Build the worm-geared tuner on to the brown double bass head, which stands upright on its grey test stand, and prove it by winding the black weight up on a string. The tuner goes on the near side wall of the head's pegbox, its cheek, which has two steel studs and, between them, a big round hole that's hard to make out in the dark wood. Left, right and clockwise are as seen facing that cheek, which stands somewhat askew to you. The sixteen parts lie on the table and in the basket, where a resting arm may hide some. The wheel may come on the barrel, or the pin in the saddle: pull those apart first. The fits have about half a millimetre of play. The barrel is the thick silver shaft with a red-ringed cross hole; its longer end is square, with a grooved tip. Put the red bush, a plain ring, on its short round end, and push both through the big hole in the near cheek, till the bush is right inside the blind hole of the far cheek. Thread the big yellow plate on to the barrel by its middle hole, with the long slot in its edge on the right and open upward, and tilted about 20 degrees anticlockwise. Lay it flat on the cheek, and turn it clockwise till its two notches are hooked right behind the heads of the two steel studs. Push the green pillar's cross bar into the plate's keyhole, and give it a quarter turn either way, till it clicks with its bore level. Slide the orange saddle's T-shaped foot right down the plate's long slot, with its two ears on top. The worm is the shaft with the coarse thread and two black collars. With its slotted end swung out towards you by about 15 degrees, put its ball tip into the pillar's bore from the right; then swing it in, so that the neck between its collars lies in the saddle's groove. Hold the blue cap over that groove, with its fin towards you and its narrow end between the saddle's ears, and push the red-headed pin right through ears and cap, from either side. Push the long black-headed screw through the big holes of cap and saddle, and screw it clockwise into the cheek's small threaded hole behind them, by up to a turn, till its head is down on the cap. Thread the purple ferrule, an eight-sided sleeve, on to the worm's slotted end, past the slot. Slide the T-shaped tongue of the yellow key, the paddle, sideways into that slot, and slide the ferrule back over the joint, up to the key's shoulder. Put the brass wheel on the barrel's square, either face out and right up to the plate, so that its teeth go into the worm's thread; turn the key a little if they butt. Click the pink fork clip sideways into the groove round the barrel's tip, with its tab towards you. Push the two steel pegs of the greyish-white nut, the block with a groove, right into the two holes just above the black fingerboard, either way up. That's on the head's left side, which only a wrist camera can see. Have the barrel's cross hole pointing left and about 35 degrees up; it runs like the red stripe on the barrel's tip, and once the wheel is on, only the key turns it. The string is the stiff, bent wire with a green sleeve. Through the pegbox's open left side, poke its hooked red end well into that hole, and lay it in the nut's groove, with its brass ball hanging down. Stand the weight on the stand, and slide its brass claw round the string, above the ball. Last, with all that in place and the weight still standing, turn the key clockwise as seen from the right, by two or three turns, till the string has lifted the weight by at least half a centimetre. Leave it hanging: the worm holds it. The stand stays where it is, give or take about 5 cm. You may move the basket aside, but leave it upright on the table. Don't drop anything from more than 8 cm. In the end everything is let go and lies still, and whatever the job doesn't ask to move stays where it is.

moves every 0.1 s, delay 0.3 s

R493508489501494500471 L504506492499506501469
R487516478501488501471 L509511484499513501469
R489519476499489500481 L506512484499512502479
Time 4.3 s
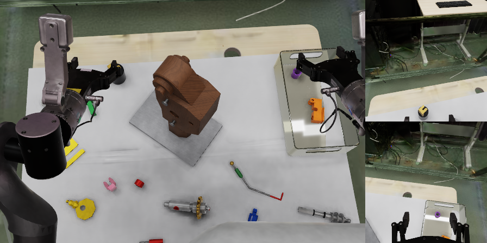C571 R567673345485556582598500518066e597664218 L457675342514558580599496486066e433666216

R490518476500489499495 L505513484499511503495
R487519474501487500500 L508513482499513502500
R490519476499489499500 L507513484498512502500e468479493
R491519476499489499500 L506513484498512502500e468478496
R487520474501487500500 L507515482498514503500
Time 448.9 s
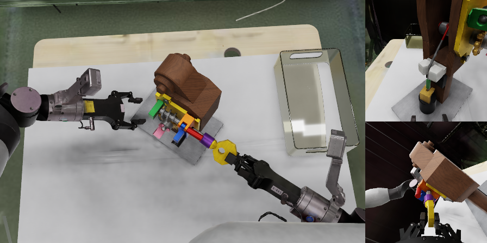C571 R522683298418500557534581548034e633632238 L474723334587548513516499401048e416636268

R500500500500500500507
hold
hold
hold
hold
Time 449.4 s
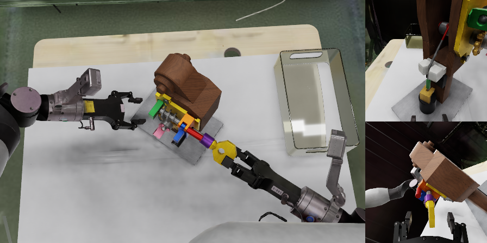C571 R522682297418500557536577552063e633632238 L474723334587548513516499401048e416636268

R500500500515500490500
R500500500529500479500
R501500501532500476500
R501500502533500477500
R502500502533500477500
R501500502533501477500
R502500502533501476500
R502501502532501476500
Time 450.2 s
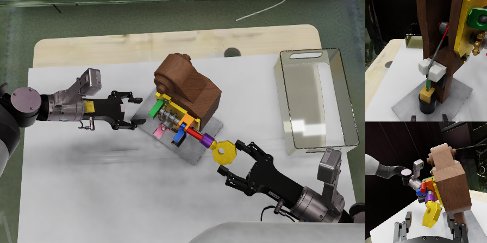C571 R521682297417500556555520581063e633632238 L474723334587548513516499401048e416636268

R502500502532501477500e500503491
R501499501533500477500e500503491
R501500501533501477500
R500499501532501477500
R500499500532500477500
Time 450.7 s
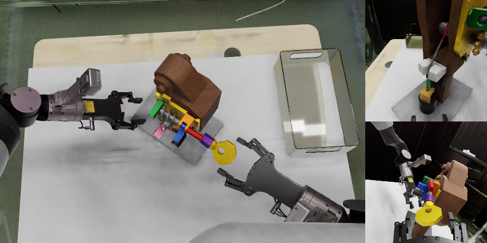C571 R522682297418500557544438565063e633632236 L474723334587548513516499401048e416636268

R501499500533500477500
R501500501533500477500
R500499500532500477500
R500499500532500476500
R500500500533500476500
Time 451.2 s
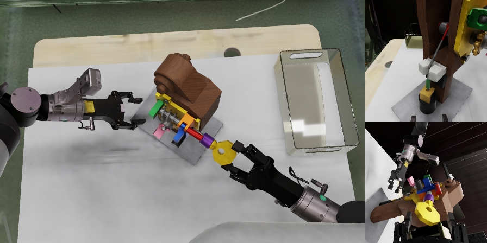C571 R522682298418500557507401510063e633632236 L474723334587548513516499401048e416636268

R500500500533500477500
R500501500532500476500
R500501501518500487500
R500500501504500498500
R500501500500500500460
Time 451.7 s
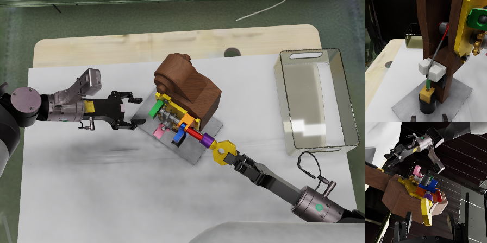C571 R522682297418501557468417455063e633632236 L474723334587548513516499401048e416636268

R500501500500500500460
R500501500500500500460
R500500499500500500467
R500500499499500500479
R500500499499500500492
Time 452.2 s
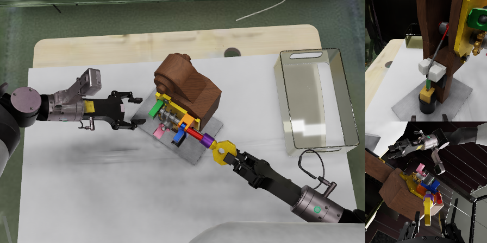C571 R522682298418500557467419452015e633632237 L474723334587548513516499401048e416636268

R500501499500500500492
R499501499500500500492
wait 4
R500500499490500507492
R500500499480500514492
R500500499478499516492
R500500499478499516492
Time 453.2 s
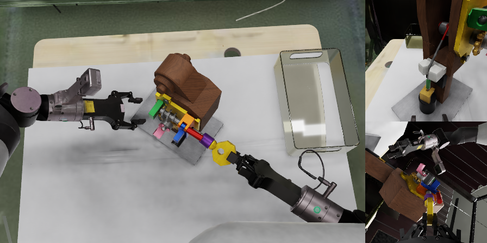C571 R522683298418500558470415458009e633632237 L474723334587548513516499401048e416636268

R500500500478500516492
R500499499478500516492
R500499499479500516492
R500499499479500516492
R500500500478500516492
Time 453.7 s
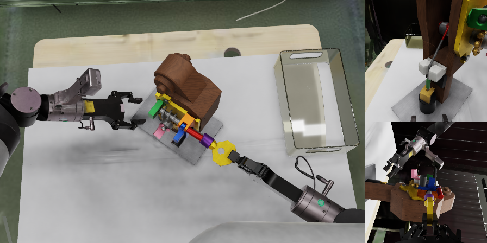C571 R522683298418501558498400499009e633632236 L474723334587548513516499401048e416636268

R500500500478499516492
R500499500478499516492
R500499500478500516492
R500499500478500516492
R500499499478500516492
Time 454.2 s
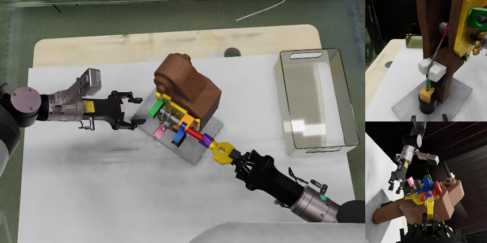C571 R522683298418501557527412540009e633632236 L474723334587548513516499401048e416636268

R500500500479500516492
R500500500479500516492
R500499500478500516492
R500499500478500516492
R500499500478500516492
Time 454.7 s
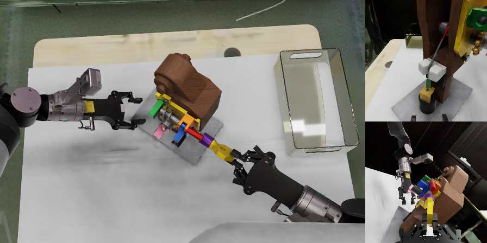C571 R522683298418500557549448570009e633633235 L474723334587548513516499401048e416636268

R500499500478500516492e499502497
R500499500479500516492e499502497
R500499500479500516492
R500499500478500516492
R500499500479500516492
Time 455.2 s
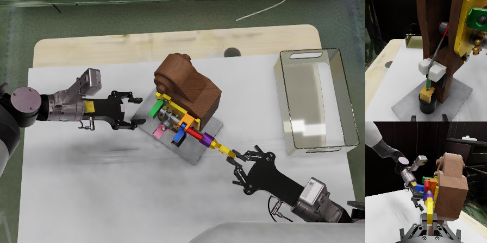C571 R522683298418501557557503582009e633633236 L474723334587548513516499401048e416636268

R500499500479500516492
R500500500479500516492
R500499500478500516492
R500499500478500516492
R500499500479500516492
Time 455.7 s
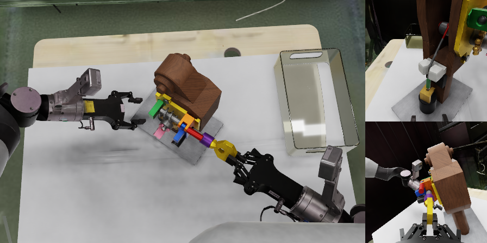C571 R522683297418500557549553570009e633633236 L474723334587548513516499401048e416636268

R500499500479500516492
R500499500488500509492
R500499501
R500499501
R501499500
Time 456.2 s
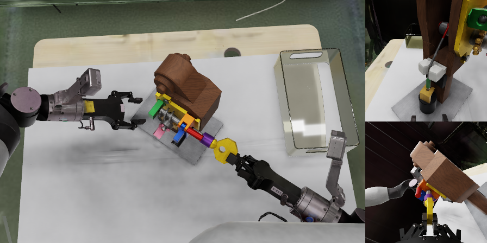C571 R522683297418500558534581548009e633633236 L474723334587548513516499401048e416636268

R501499500500500500540
R500499501500500500540
R500500501500500500540
R501500501500500500529
R501500501500500500516
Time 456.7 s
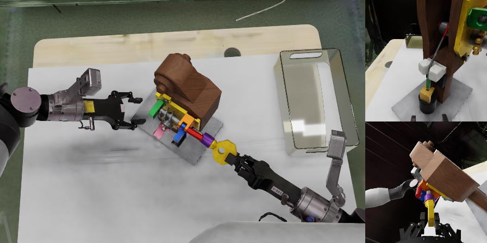C571 R522683297418500557534581548035e633633236 L474723334587548513516499401048e416636268

R501500502500500500507
R501500502
R501499502
R501499502
R501499502
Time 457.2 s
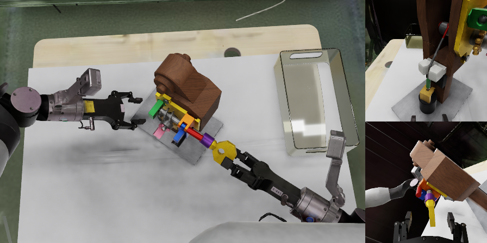C571 R522683297418500557533581548063e633633236 L474723334587548513516499401048e416636268

R501499502515500489500
R501499502530500479500
R502500502533501476500
R502501502533501476500
R501500502533501477500
R502500502532501477500
R502500502532501477500
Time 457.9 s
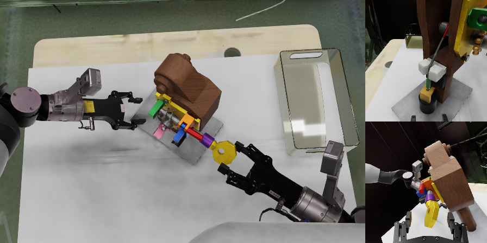C571 R521682297418500557555527579063e633633236 L474723334587548513516499401048e416636268

R502500502533501476500
R502501502533500476500
R501499502532500477500e500502491
R502500502533501477500e500502491
R502499501533501477500
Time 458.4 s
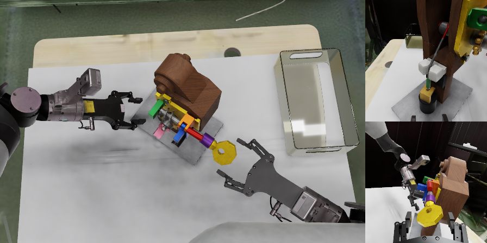C571 R521682297417500556551458575063e633633235 L474723334587548513516499401048e416636268

R501500501532501477500
R501499502533501477500
R501499501533500476500
R500499500532500477500
R500499500533500477500
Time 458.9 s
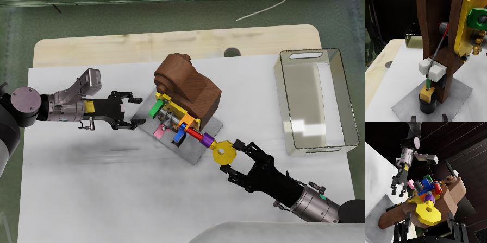C571 R522683298418500557520406529063e633633233 L474723334587548513516499401048e416636268

R500500500533500476500
R500500501533500476500
R501500501532500476500
R501500501518500487500
R501500500504500498500
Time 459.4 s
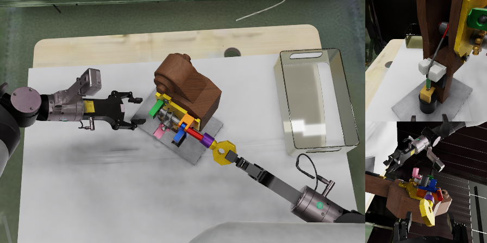C571 R522682297418500557476409466063e633633234 L474723334587548513516499401048e416636268

R500500500500500500460
R500501500500500500460
R500500500500500500460
R500500500500500500467
R500500500500500500479
